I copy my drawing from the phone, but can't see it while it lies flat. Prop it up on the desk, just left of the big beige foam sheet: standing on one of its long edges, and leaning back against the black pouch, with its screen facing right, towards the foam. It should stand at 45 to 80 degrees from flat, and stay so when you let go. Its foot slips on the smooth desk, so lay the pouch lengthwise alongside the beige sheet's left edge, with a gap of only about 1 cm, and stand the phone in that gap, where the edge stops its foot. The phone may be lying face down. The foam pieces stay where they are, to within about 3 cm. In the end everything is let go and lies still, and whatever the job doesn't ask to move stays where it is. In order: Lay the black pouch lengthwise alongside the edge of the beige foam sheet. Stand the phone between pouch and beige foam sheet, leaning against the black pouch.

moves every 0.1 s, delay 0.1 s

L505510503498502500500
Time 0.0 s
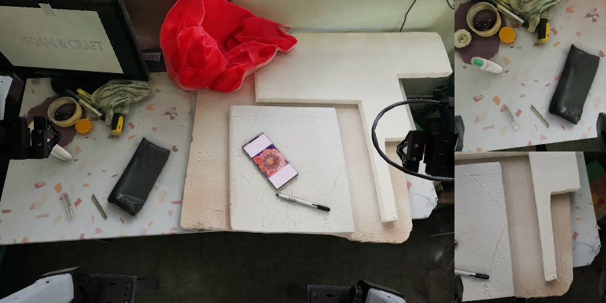C568 R585624299503589545600500492098 L407625307503589545600499496098

L511521506496504500500
L521540511493508500500
L529553513490511501500
L533563511487512502500
L534565509487511503500
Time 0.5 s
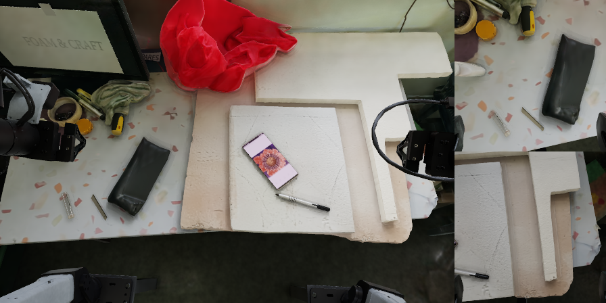C568 R585624299503589545600500492098 L415640310508593537599497485098

L533564505488511504500
L533564502488511504500
L532564498489511505500
L532565495489511506500
L526552493491509506500
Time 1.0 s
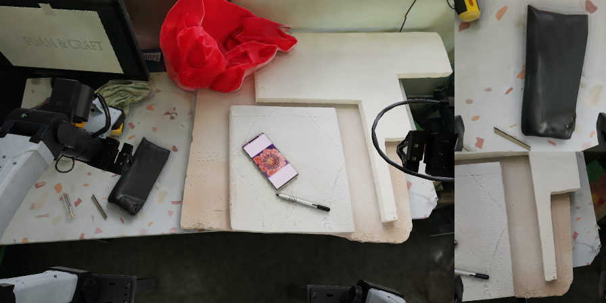C568 R585624299503589545600500492098 L431668311509598518594498466098

L519540493493506505500
L509520497497503504500
L503508500
L500502502
L500501502
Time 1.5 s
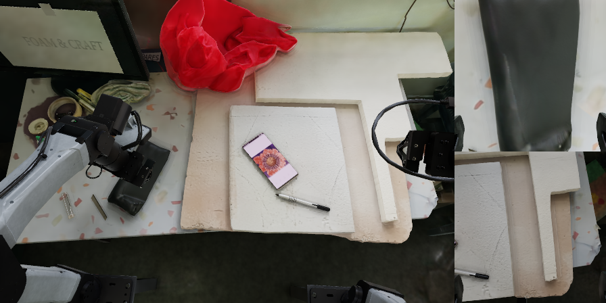C568 R585624299503589545600500492098 L437681309506599509591499458098

L500501502
L500501502
hold
hold
hold
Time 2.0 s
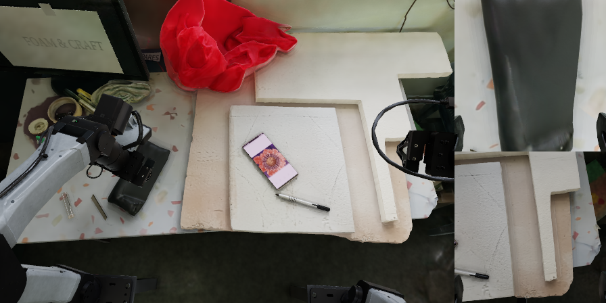C568 R585624299503589545600500492098 L437681309505599510591500459098

hold
hold
L501506500499500500500
L502512500497499500500
L502523498495499501500
L502529497493499501500
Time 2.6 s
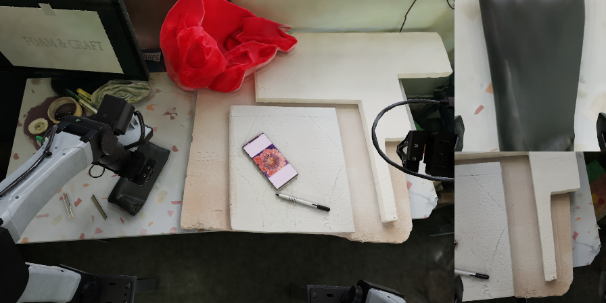C568 R585624299503589545600500492098 L437684310504600509591500459098

L502528496494500501500
L502523496495500501500
L504514496496500501500
L505509496
L504507498
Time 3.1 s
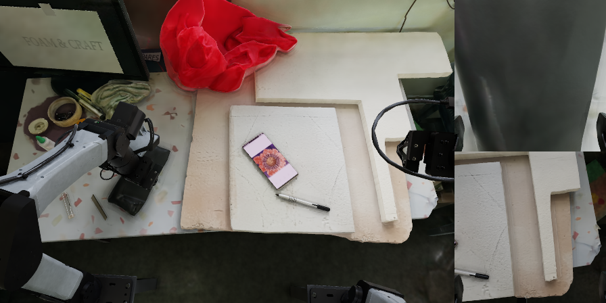C568 R585624299503589545600500492098 L438694309502600502591499459098

L501506499
L499507498498499500500
L499508498
L499509499498500500500
L499508499
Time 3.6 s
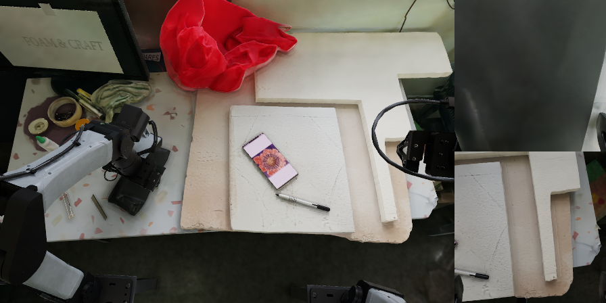C568 R585624299503589545600500492098 L439696309502600501591499459098

L499505499498500500500
L499503499
L499502499498500500476
L499502499498500500476
L499502499499500500485
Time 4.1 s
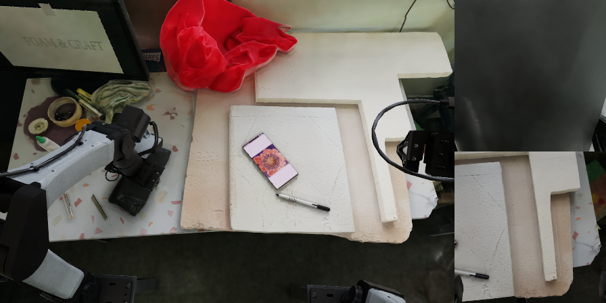C568 R585624299503589545600500492098 L439697309501600500591499459089

L499502499499500500488
L499502499498500500488
L499502499498500500488
L499494499
L499486499499501500490
L499478501501513500490
L500471503503525499490
L500471507506542498490
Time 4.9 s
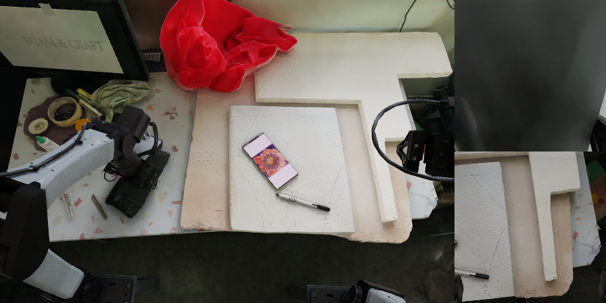C568 R585624299503589545600500492098 L438696306500600495589498455087

L501471512510555497490
L502472514511563496490
L501475510511567498490
L500480508509568499490
L499484506507568499490
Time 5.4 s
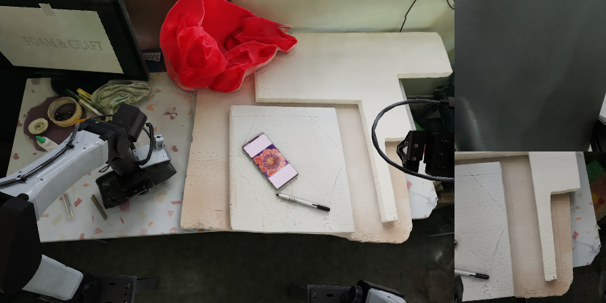C568 R585624299503589545600500492098 L437692306501600499543499410087

L497489503505566500490
L497491503505565501490
L496492503505555501490
L497491504505545500490
L498490504505529499490
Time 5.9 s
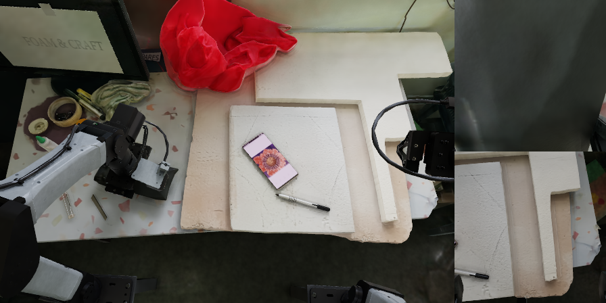C568 R585624299503589545600500492098 L436692307500600499469499405087

L498489504505517499490
L498489503504509499490
L498489504505505498490
L499489504505502498490
L499489504504501498490
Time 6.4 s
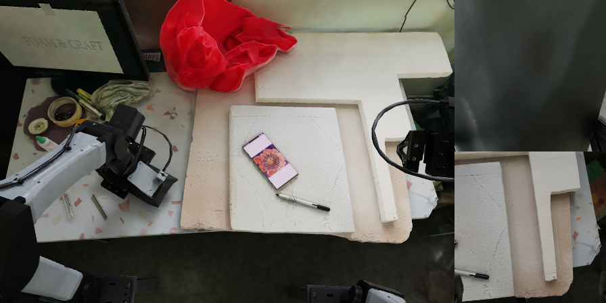C568 R585624299503589545600500492098 L436692307500600500451500413087

L500490504504501498490
L500494502
L501496501
L501499500
hold
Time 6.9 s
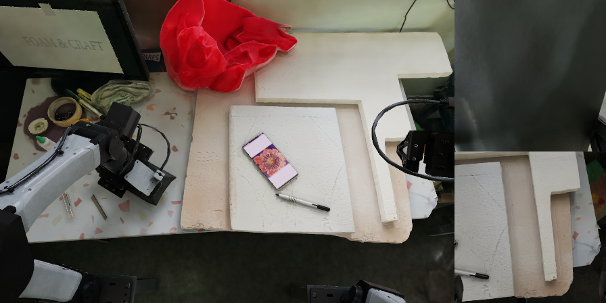C568 R585624299503589545600500492098 L435689308501600504450504414087

hold
L501505500499499500490
L501509500498499500490
L501516499496499500490
L500523497494499501490
L500526496493499501490
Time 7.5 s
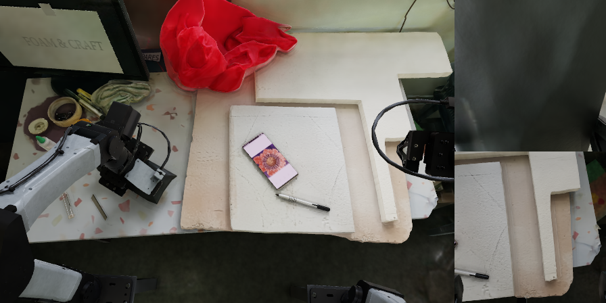C568 R585624299503589545600500492098 L435690309502600505450505414087

L500524494493499502490
L500519495494499501490
L500516496495499501490
L500514496495500501490
L500512496495500501490
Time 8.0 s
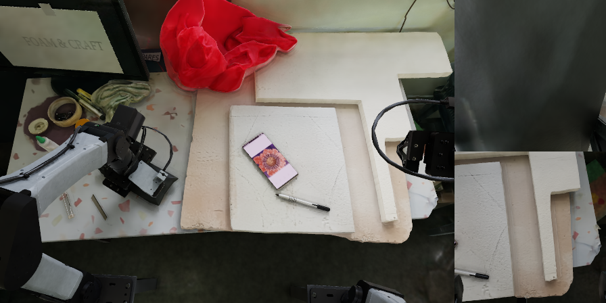C568 R585624299503589545600500492098 L435695309500600501450501413087

L500510496496499501514
L500508496497499500512
L500507497497499500508
L500507496497499500500
L500502496
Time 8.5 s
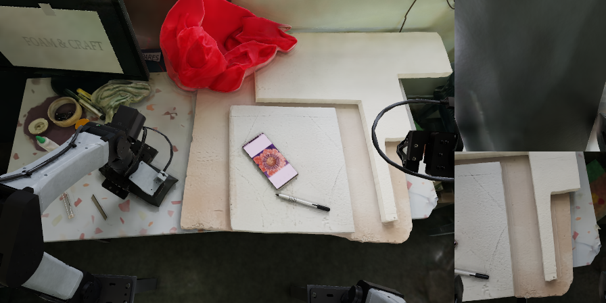C568 R585624299503589545600500492098 L435696309500600500450500413097

L500496497499500500500
L500481499503500499500
L500467499506500498500
L501458502509489497500
L502457505510477496500
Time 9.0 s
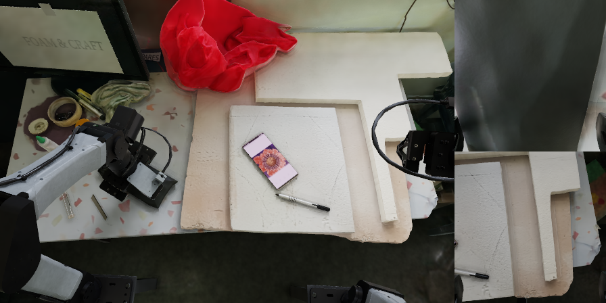C568 R585624299503589545600500492098 L435693307500600500451500413097

L502470507507457495500
L503479509505441494500
L503484508503430493500
L503485508502424492500
L503484509503421492500
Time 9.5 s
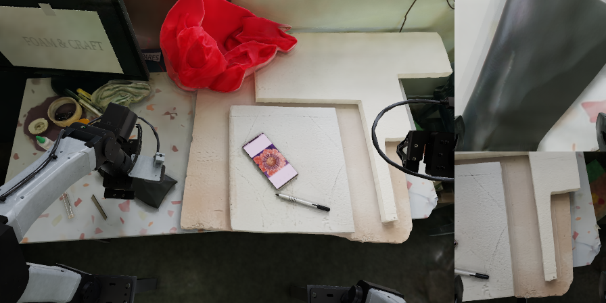C568 R585624299503589545600500492098 L435687306502600504506504400097

L503484509503420492500
L503484509503419492500
L503484509503419492500
L503484510503418492500
L503485509503418492500
